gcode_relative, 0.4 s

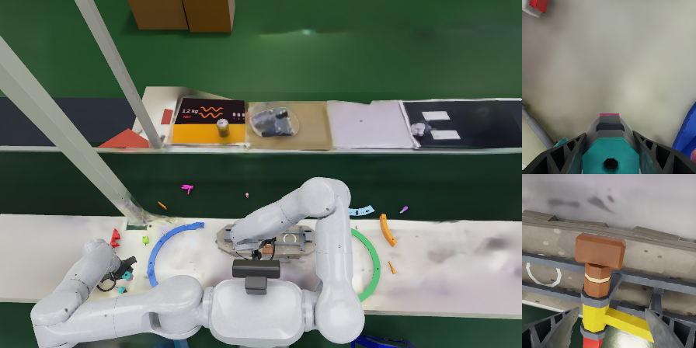R 296 6 143, 26 -16 -95, -9 98 -19, 45. L 171 549 53, -1 1 -100, 58 -81 -1, 32. Camera -124 -32 1317, 53 4 -85, 3 -100 -2

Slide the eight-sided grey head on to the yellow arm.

T1 G91 G1 X-2.1 Y0.5 Z0.5 A3.7 B-3.4 C3.6 S45.5
T2 G91 G1 X7.3 Y-16.5 Z15.3 A0.8 B0.1 C-6.4 S0.0
